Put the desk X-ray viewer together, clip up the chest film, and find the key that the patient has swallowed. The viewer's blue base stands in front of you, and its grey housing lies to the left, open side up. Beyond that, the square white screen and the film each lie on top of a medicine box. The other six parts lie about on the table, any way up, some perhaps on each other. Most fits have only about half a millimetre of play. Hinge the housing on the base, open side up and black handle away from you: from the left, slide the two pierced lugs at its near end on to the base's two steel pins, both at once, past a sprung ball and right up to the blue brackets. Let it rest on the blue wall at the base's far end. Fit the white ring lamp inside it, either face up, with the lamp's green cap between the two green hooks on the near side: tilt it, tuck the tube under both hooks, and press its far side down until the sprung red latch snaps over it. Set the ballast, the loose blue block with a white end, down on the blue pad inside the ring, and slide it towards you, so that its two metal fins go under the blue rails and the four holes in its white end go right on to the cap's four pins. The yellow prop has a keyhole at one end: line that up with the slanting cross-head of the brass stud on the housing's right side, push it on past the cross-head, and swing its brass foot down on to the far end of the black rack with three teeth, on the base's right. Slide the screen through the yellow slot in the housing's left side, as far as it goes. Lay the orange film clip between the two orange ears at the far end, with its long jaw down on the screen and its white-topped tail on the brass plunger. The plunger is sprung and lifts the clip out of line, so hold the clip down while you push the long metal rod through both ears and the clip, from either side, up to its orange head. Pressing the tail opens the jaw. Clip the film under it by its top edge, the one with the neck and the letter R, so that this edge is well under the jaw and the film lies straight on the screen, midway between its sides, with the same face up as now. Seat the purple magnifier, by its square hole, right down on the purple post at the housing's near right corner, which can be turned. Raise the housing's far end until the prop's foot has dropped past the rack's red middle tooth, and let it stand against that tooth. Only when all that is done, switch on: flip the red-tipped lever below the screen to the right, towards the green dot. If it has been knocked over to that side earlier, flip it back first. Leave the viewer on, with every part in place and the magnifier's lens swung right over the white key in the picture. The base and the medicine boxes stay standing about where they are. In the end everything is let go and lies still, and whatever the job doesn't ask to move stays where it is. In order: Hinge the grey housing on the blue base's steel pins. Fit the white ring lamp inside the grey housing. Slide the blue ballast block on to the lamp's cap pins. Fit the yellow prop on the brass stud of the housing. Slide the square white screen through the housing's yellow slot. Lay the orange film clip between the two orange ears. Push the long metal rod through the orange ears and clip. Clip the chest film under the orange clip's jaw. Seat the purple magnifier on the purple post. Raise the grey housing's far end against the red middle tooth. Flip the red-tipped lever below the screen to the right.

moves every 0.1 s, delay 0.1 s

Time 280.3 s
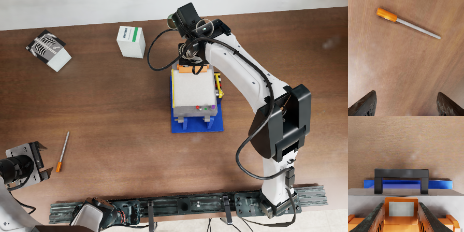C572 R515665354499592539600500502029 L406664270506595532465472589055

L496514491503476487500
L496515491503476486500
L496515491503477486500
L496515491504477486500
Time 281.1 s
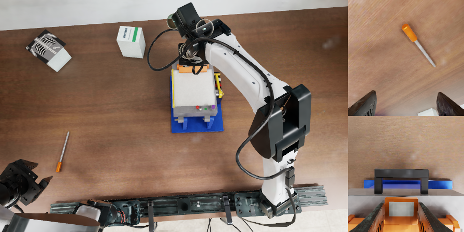C572 R515665354499592539600500502029 L401671261507591541422479559055

L496514491505477486500
L496514492505477486500
L496514492506477486500
L496514492506476486500
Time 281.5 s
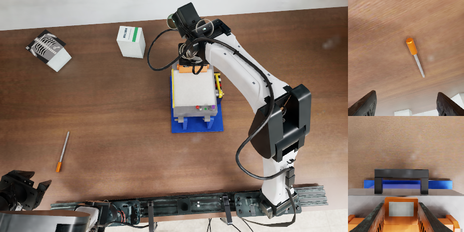C572 R515665354499592539600500502029 L398675257506588546408487537055

L497517496506479487500
L499519501505482488500
L502515503504488490500
L504513506503492492500
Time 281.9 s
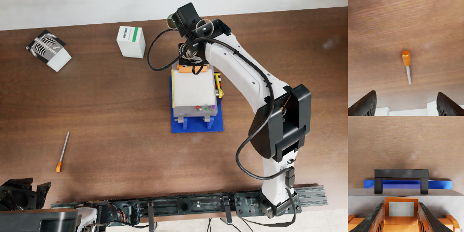C572 R515665354499592539600500502029 L395679255504586551402494518055

L504512507503495494500
L505513508502497494500
L506513509502498494500
L506512509502498495500
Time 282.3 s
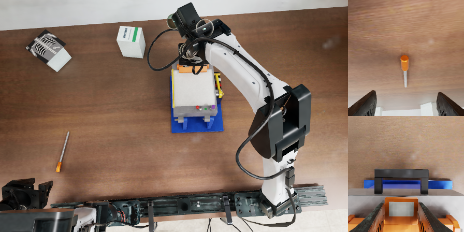C572 R515665354499592539600500502029 L395682255502585552401496512055

L507511510502499495500
L507511510502499495500
L507510508502500496500
L507508506501500495500
